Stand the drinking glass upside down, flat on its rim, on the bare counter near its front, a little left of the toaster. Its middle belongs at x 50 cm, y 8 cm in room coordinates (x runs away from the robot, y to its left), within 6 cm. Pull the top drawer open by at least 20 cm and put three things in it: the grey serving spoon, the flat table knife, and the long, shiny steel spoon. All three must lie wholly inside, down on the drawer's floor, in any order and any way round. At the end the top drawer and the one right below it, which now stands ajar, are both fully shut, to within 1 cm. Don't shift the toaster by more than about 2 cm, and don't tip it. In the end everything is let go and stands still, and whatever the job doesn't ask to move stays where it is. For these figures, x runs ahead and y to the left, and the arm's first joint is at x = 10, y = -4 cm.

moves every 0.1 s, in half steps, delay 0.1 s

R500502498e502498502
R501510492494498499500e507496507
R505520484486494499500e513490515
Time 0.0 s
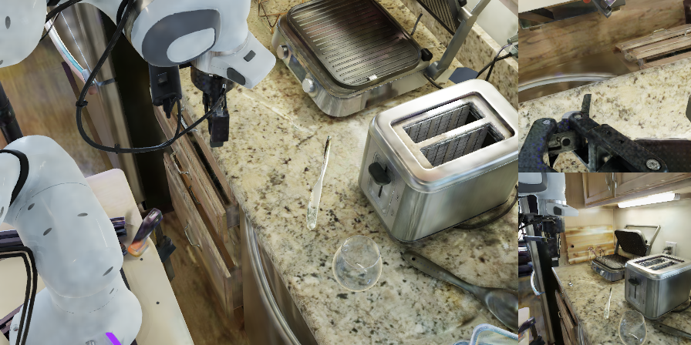C552 R479705438491600505484494599088e396605361

R508532473476490496500e524484526
R512544461465484495500e538478539
R518552452457480496500e551472550
R523558446449478495500e564468560
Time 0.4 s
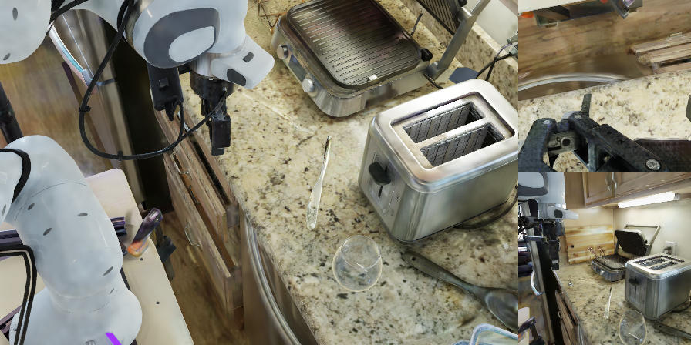C552 R479709434493600494477504597088e399603364

R529560443445474495500e575466572
R533558447441470493500e586468581
R538556452441464493500e596470588
R543556460439458493500e607474591
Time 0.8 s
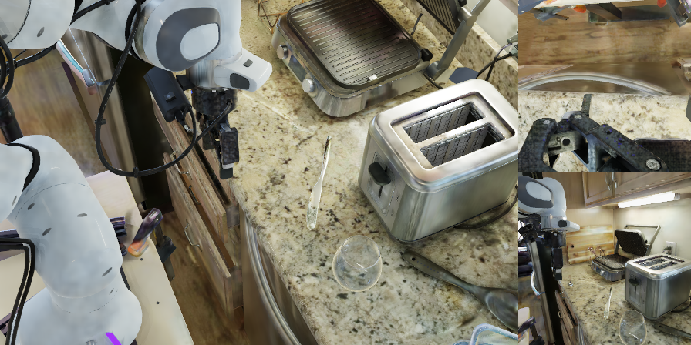C552 R482720423502593464461534585088e408599373

R544556472441452495500e617480594
R545558486443446495500e625488595
R544560502447440497500e633496594
R542564520452436498500e637506594
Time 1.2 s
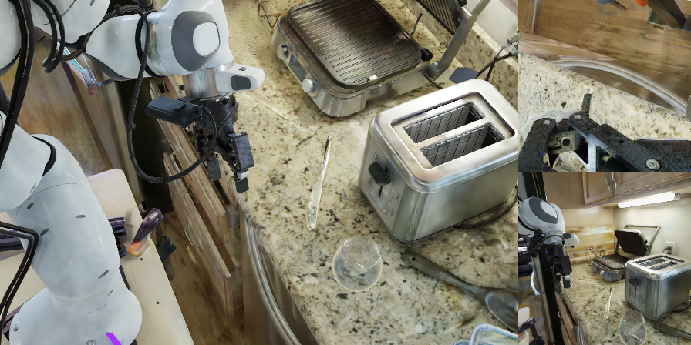C552 R487727419517581444443555562088e420597382

R536570543460432500500e641516592
R528578564468430501500e643526587
R516586585476426502500e642536583
R500590606484424503500e642546579
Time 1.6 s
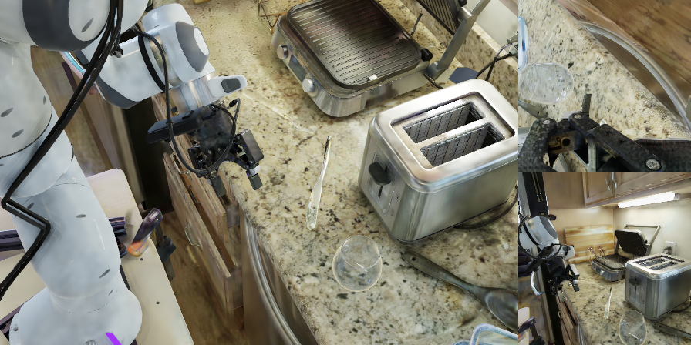C552 R492737424541568440427564524088e437598394

R481594624494426505500e641554572
R465594640505428508500e638562562
R448590651513432511500e634570556
R430584657519436514500e629574549
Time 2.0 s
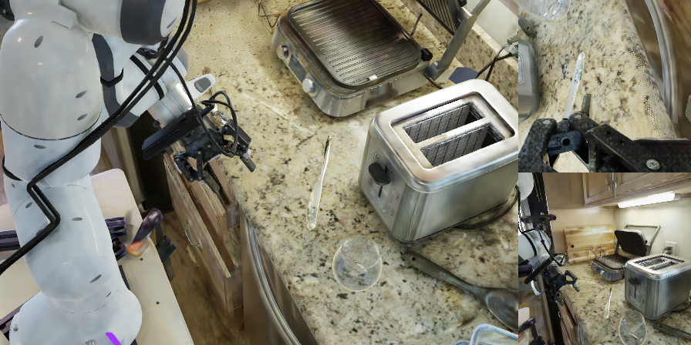C552 R489750441561567459423563489088e454605404

R416572662526440516500e622578541
R406560663532446517500e616582534
R398546660536452519500e607582526
R395530652538458519500e598582521
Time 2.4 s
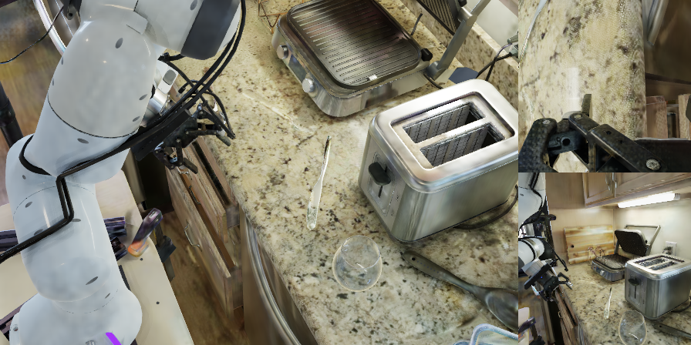C552 R476759465565575490426560469088e468614410

R396516642538464519500e590580514
R403502631538470519500e581576509
R412492618536476519500e573570503
R425484601534480517500e562562500
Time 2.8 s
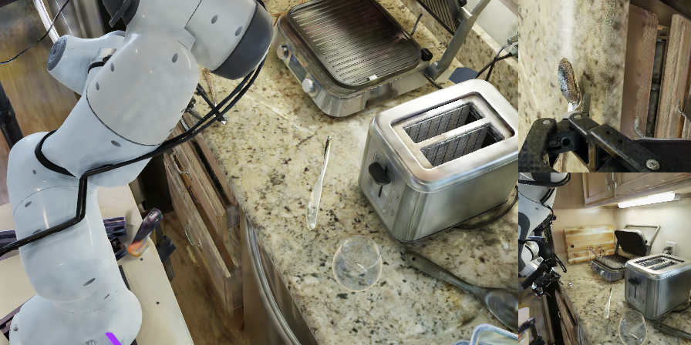C552 R460762485557580517428559463088e478623414

R439480584530486515500e554554497
R454480564525492512500e544544496
R470484543519496508500e534534495
R484488526512500505500e526524494
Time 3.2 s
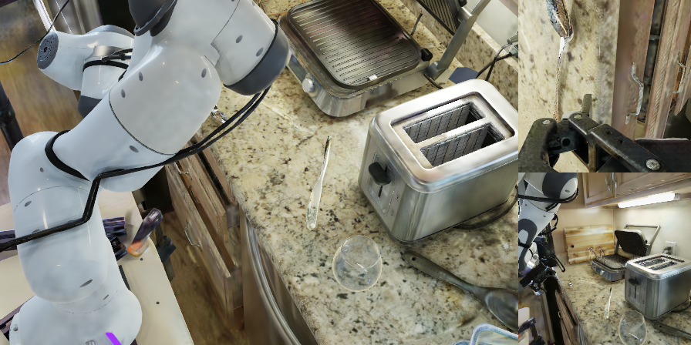C552 R450760497549581532428559464088e484629415

R495490514510502503500
R501490510508502501500
R503490508508502501500
R503492506506502501500
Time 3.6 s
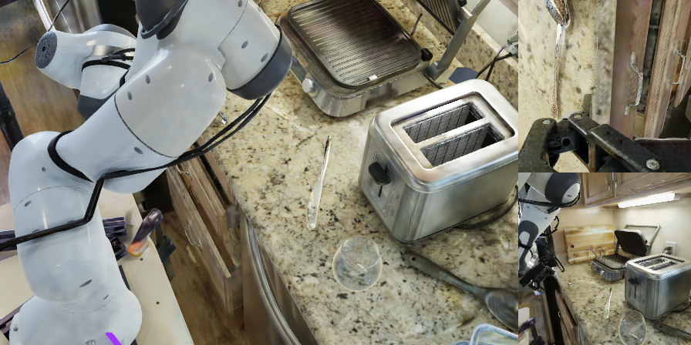C552 R449760499548581534427558464088e486631415

R503492506506502501500
R502494504
hold
R498500496
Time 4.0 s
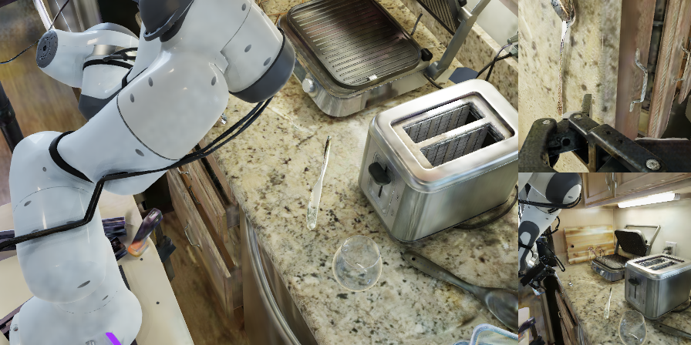C552 R449759500548580535427559466088e487632414

R497502494
R497500494
R500500496
hold
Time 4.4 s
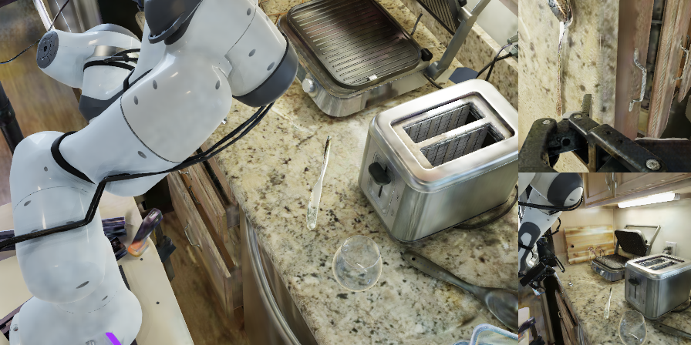C552 R449759500548581535426558467088e488633414

hold
hold
hold
R495524512503502488460
R488548525504504480460
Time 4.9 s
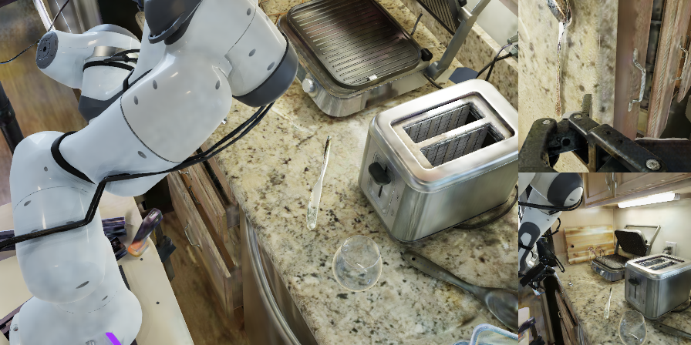C552 R449759500548580536426559467087e487633415

R477576536503506472460
R470574541502504478467
R468582551502506478483
R475588555502506476491
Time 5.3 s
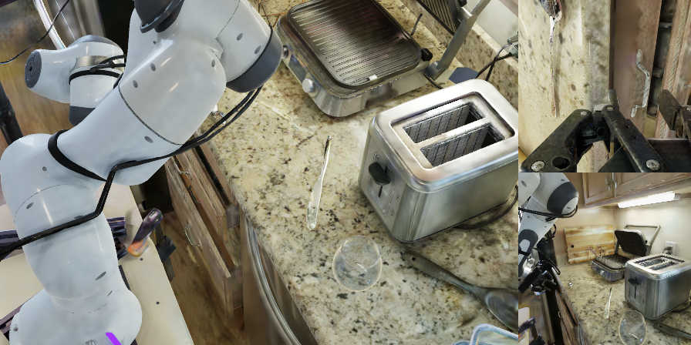C552 R447765502559572537434569470040e482639426

R483596556502508474500
R488582541498506480500
R500584542498506482500
R516582543499506484500
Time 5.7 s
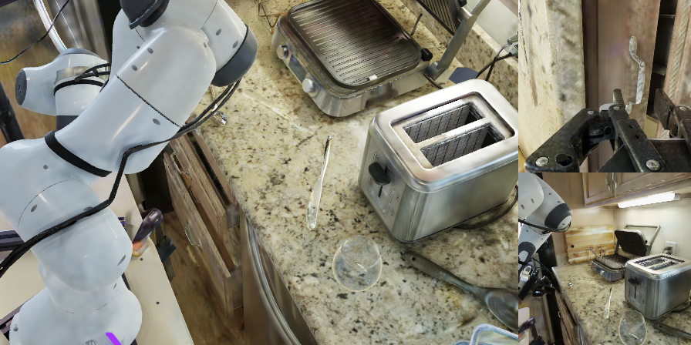C552 R444775508568564537442577474035e474650439

R526572540499506486500
R533566535497504490500
R535556529497502494500
R534548525
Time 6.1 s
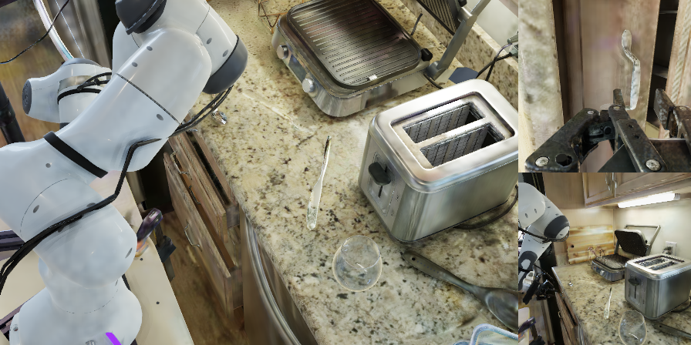C552 R447784513572560536445580476035e471659444

R526536520
R522532518
R516530517
R516530517494498499500
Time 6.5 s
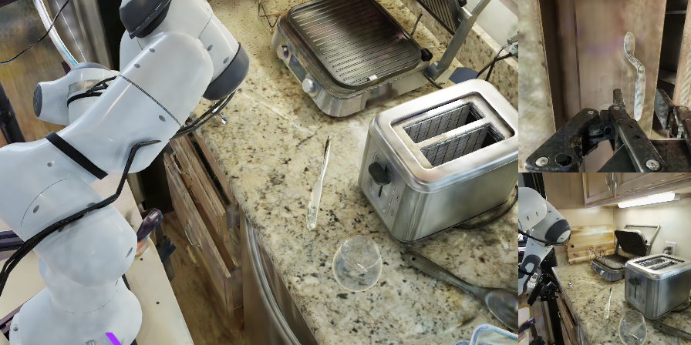C552 R452787515573558535446581478035e472662445

R515530515494498499500
R515532515494496499500
R515532515494496499500
R515532515492496499500
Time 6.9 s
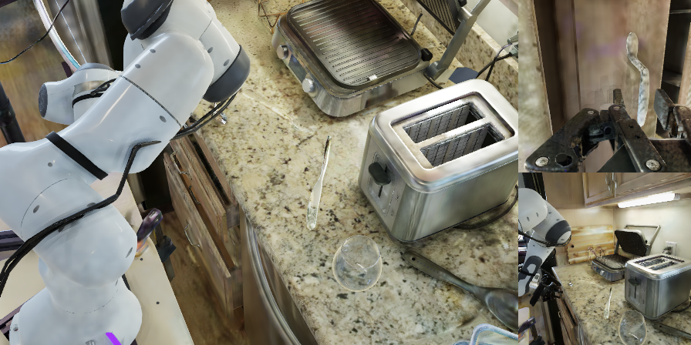C552 R454789517574558535446582478035e472663445

R511528513492496501500
R505524512492496501500
R503520510492494499500
R501518508492494499500
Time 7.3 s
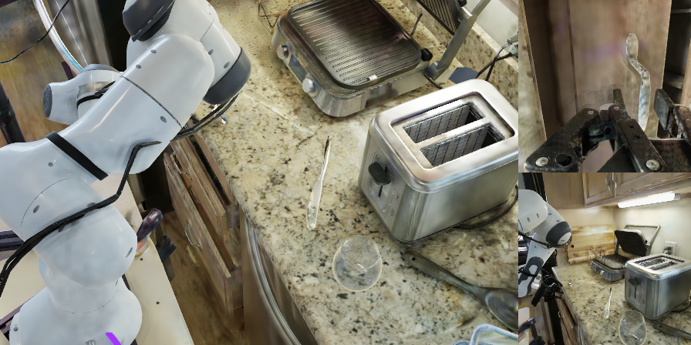C552 R456790517574558535446581479035e472664445

R501518506492494499500
R503518506492494499500
R503516506494496499500
R501510506
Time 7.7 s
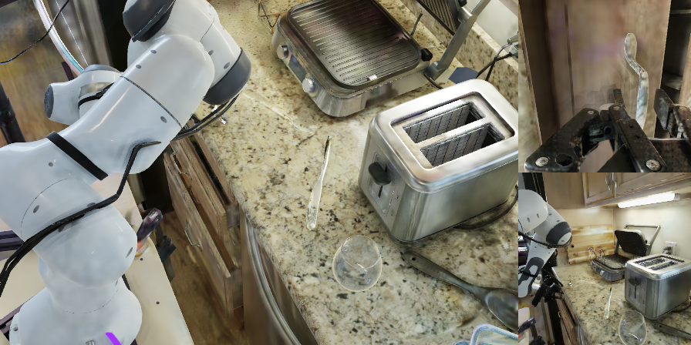C552 R456792517573559535446581476035e472664445

R501504506
R500500504
hold
hold
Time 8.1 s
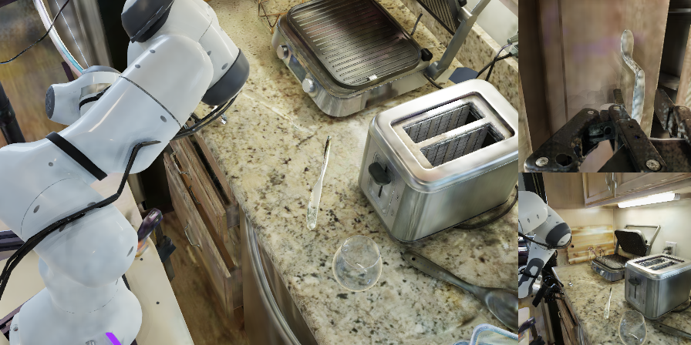C552 R455793518573559535447581475035e471665446

hold
R502498500
R502496498500500500465
R500494498500500500465
R500494498500500500468
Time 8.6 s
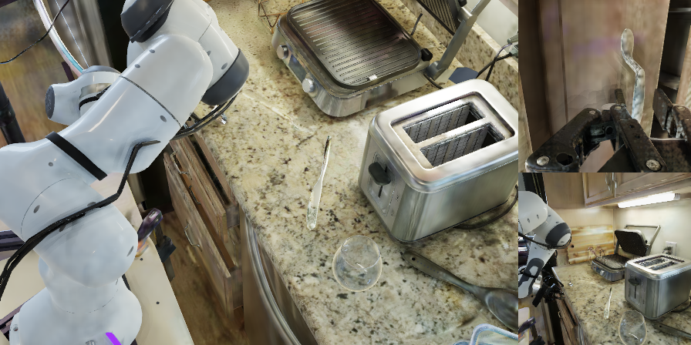C552 R456793518573559535447581475024e471665446

R498494496500500500485
R485494491498500502488
R474496484497500506488
R449496472493500511488
R424496461488500517490
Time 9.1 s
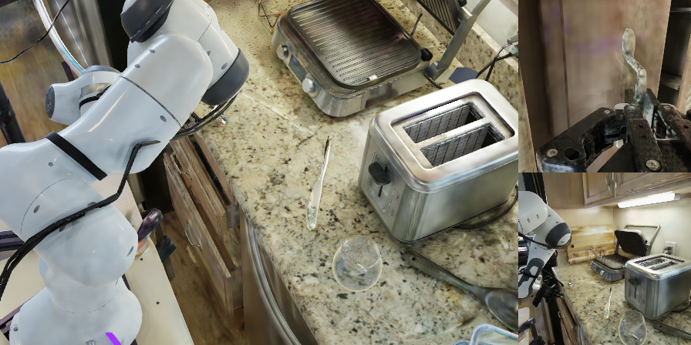C552 R456793519573559535447581475013e471665446

R397496447482504520490
R376496437476508522490
R374496435474512520490
R371496433474512518490
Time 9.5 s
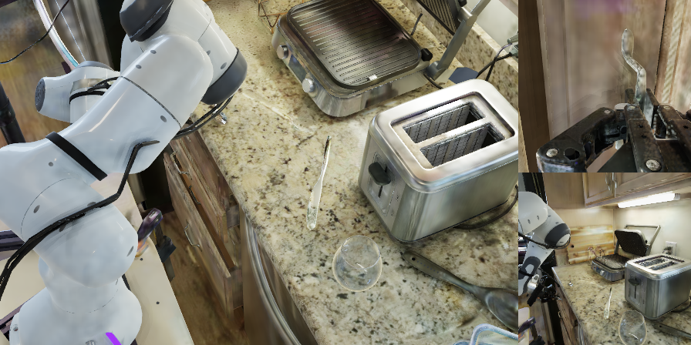C552 R447793515570565529441576472012e470665446

R376496435473514514490
R384496440475514512490
R388496440473516512490
R388496442473516512490
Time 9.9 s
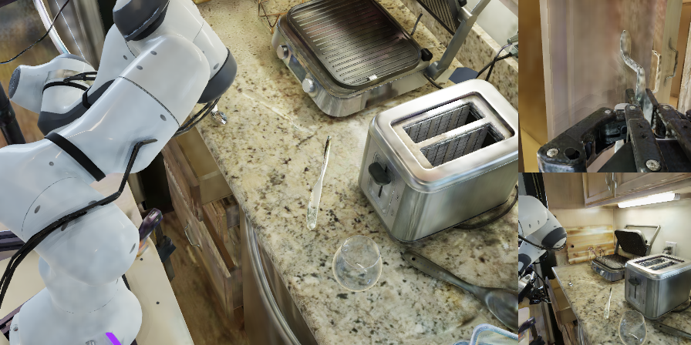C552 R433793507567572518434568468012e467667449

R394496443473516512490
R399496445475516512490
R405496450477514510490
R413496454479512510490
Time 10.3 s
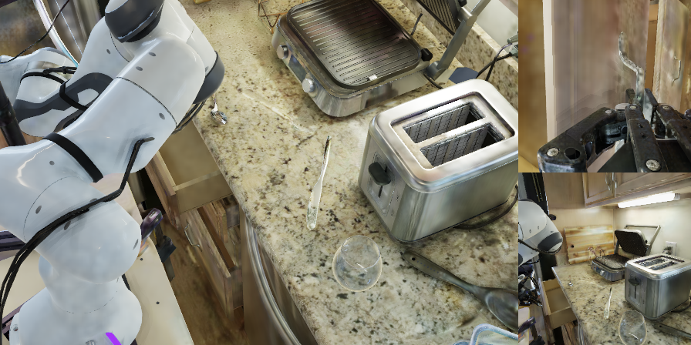C552 R421793502564577507429562466011e462670451

R426496461483510508490
R434496464485508507490
R443496467487506507490
R447496471489506507490
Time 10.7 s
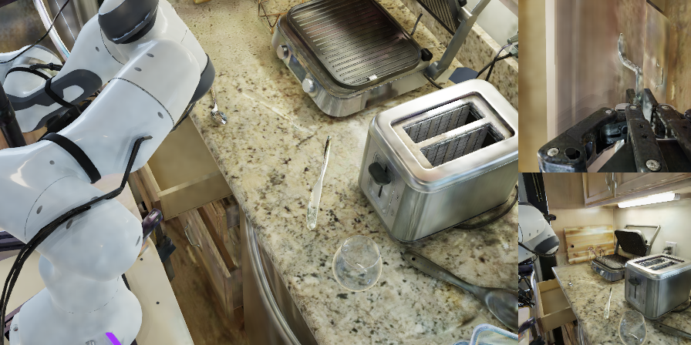C552 R414793498563578501427559465011e459672452

R451496472488506505490
R451496472490506505490
R449496472490506505490
R449496470491506507490
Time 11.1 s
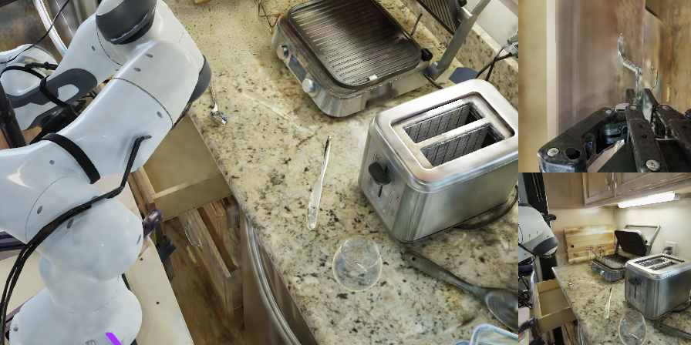C552 R411793497562578499426558465010e458673453

R451496472491506507490e477500508
R455496474493504507490e480500506
R462496477492504505490
R466496479494504505490
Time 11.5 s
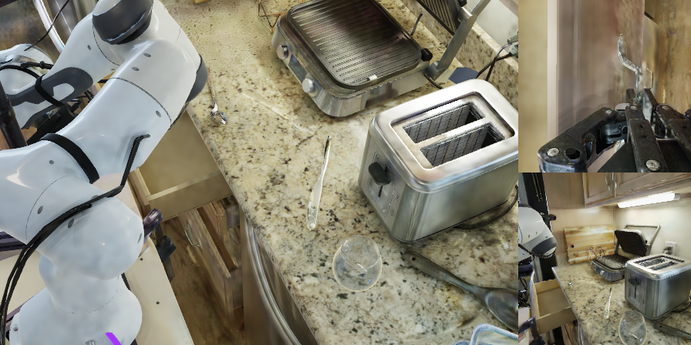C552 R408793496562579497426557464010e456674454

R470496481494504505490
R470496483494504505490
R472496482494504505490
R472496482494504505490
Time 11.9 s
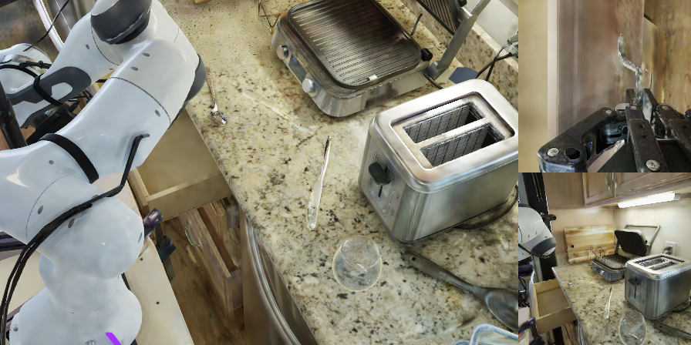C552 R408793496562579497426557464010e456674454

R472496482496502504490
R472496482496502504490
R472496482496502504490
R487498491498500502514
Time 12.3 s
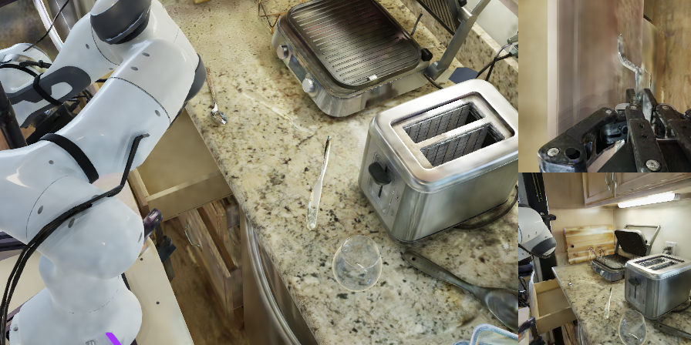C552 R408793496562579496426557465010e456674454

R500498500500500500507
R492490497491500515507
R487480491482502528500
R488466479480502540500
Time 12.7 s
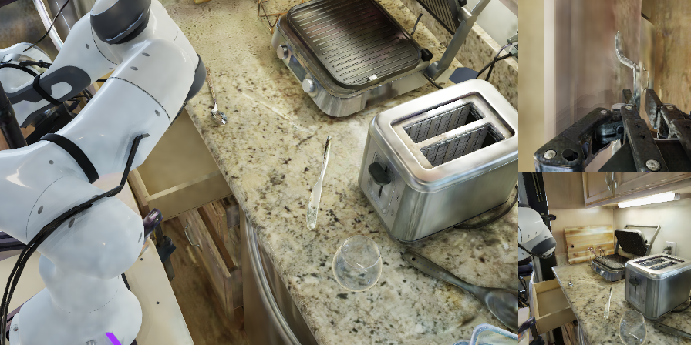C552 R407793496560580496424554463017e457673453

R489454469478504548500
R500440452485502554500
R510434435489498555500
R517430422495496557500
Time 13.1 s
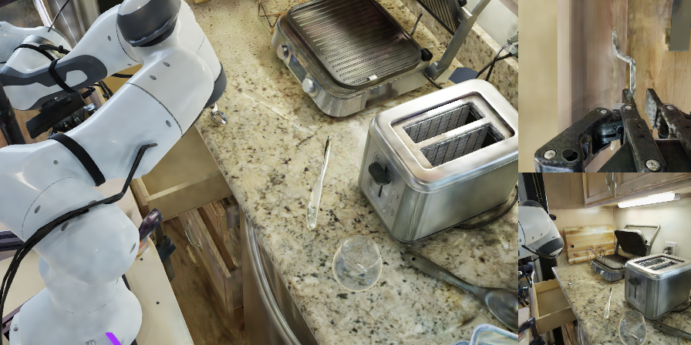C552 R405789496541591488414533461018e468672448

R520426414501496556500
R518428414509498553500
R514432416516500549500
R509440425528502542500
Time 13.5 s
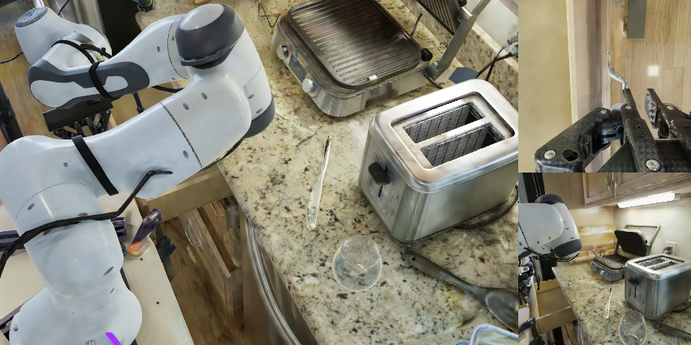C552 R407780489512599489408507461018e489670432

R506448435535504535500
R503454442541508530500
R501458446543514528500
R507460449543518528500
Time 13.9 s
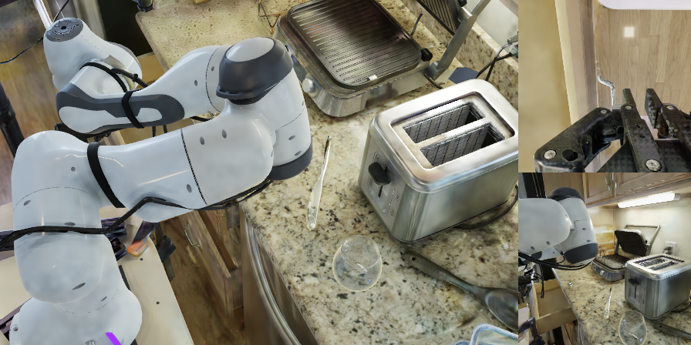C552 R408774483492599506407495463018e503670412

R514460453543518528500
R537452466534516525500e537482352
R556446481526514522500
R566444494520512516500
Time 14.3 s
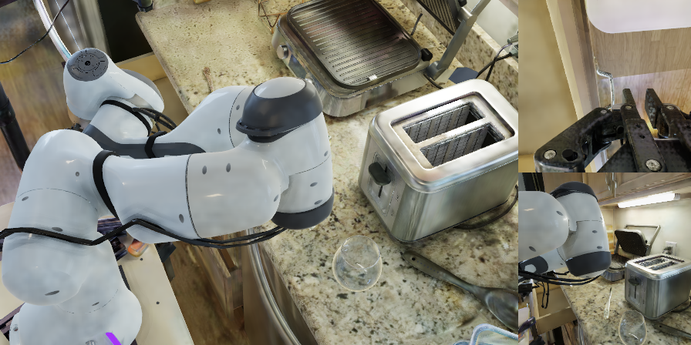C552 R410769480479594527406488468018e510671393

R577450503511506507500
R579454509504500500500
R581454511496496496500
R563462506493496495500
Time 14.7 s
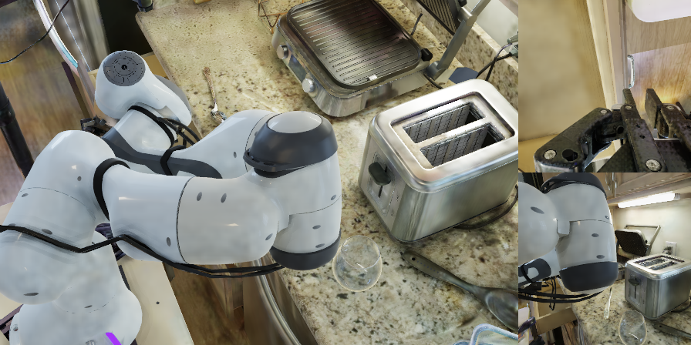C552 R421763484473590534406483471018e512670379

R569464510493496493500
R571466510491496493500
R583462512489496493500
R571468508491498493500
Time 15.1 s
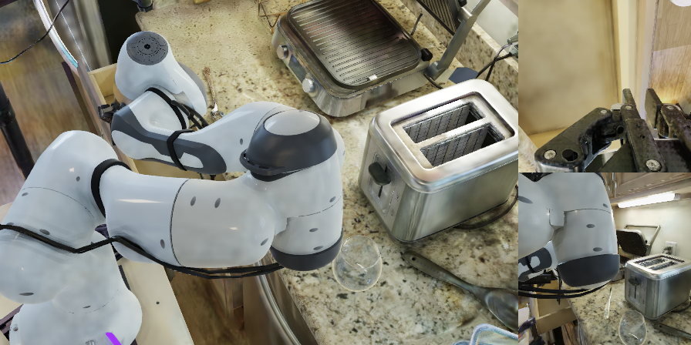C552 R430758488472591531407482469017e511666376

R575468507491498493500
R575470507489498491500
R585468510485498491500
R571474506487498491500
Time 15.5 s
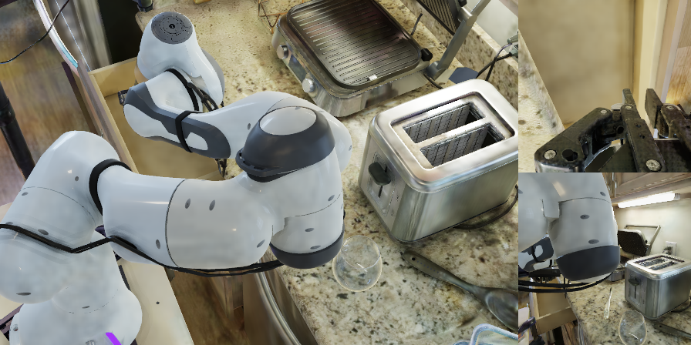C552 R440754493472592529407482469017e511663375

R571476510485500487500
R574478513483500486500
R582478519478502482500
R566482516480500484500
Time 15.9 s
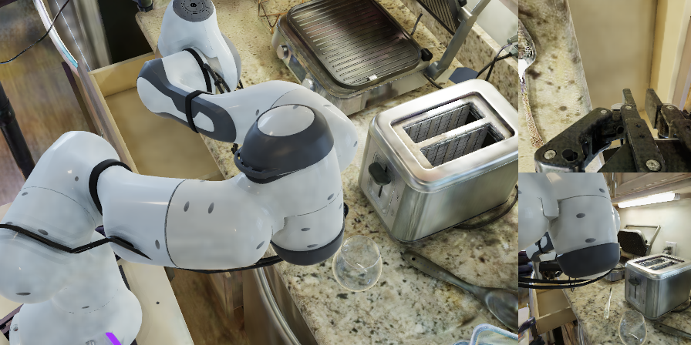C552 R451751497474593525406482470017e511662375

R566484524478502480500
R567486526476502476500
R569488528474504474500
R562486524476504476500
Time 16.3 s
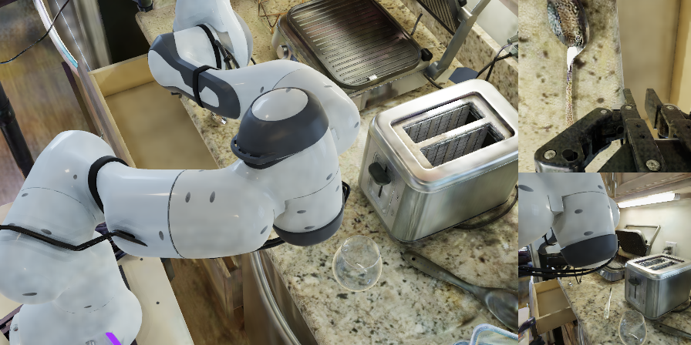C552 R460750502481596518405486473017e510659381

R556486521478504478500
R549486514480504478500
R543488508482504480500
R538490503482504484500
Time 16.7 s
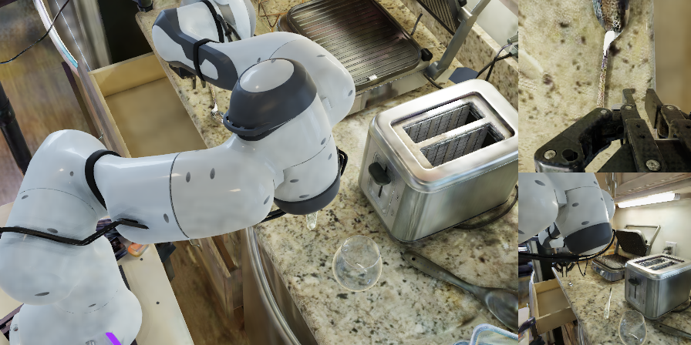C552 R468749509490599510403493475017e508656391

R532494497483504486500
R530496493485504485500
R528496493485504487500
R528494493487504487500
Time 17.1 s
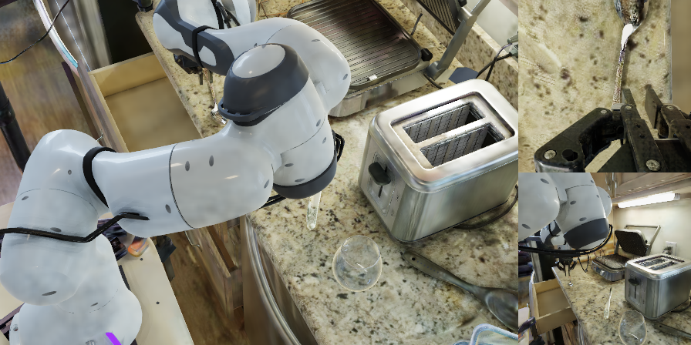C552 R471749511494600506403496477017e506654395

R528492493487504487500
R521492490487504489500
R517490484489504491500
R512490483489504491500
